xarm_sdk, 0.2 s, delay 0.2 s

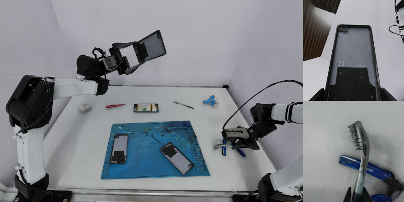R 230 -381 42, 4 38 -93, 100 1 5, 14. L 361 62 430, -9 -90 42, -40 -36 -84, 74. Camera -168 5 656, 76 1 -65, 2 -100 1
right.set_servo_cartesian([230.0, -381.4, 42.2, 177.0, -22.0, 91.9])
right.set_gripper_position(126)
left.set_servo_cartesian([360.8, 62.2, 430.3, -63.3, -19.3, 164.9])
left.set_gripper_position(666)

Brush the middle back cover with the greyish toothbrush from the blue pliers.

right.set_servo_cartesian([236.0, -372.9, 99.1, 168.1, -19.6, 100.5])
right.set_gripper_position(0)
left.set_servo_cartesian([374.1, 36.9, 395.4, -57.9, -49.7, 153.7])
left.set_gripper_position(568)
